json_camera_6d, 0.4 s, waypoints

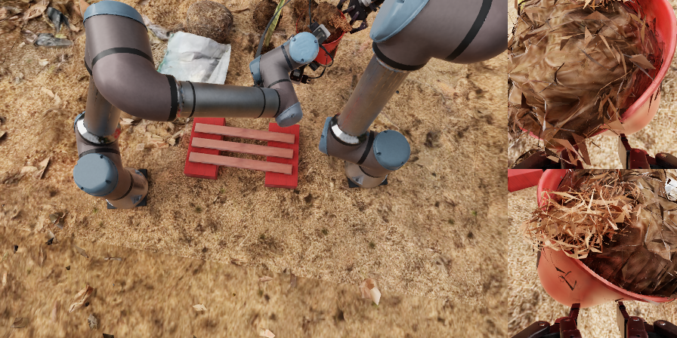R 308 -526 1031, -57 31 76, -58 -81 -11, 42. L 180 -416 1008, 16 -33 93, 69 72 14, 43. Camera 978, -1 -27 -96
{"right": {"position": [0.308, -0.526, 1.031], "rotation": [-0.580, 0.506, -0.639, -0.583, -0.805, -0.109], "gripper": 0.042}, "left": {"position": [0.180, -0.416, 1.008], "rotation": [0.712, -0.618, -0.335, 0.685, 0.716, 0.136], "gripper": 0.043}}

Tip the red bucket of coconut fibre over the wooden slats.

{"right": {"position": [0.304, -0.525, 1.014], "rotation": [-0.584, 0.493, -0.645, -0.594, -0.801, -0.076], "gripper": 0.042}, "left": {"position": [0.182, -0.421, 0.987], "rotation": [0.697, -0.629, -0.343, 0.694, 0.713, 0.102], "gripper": 0.042}}
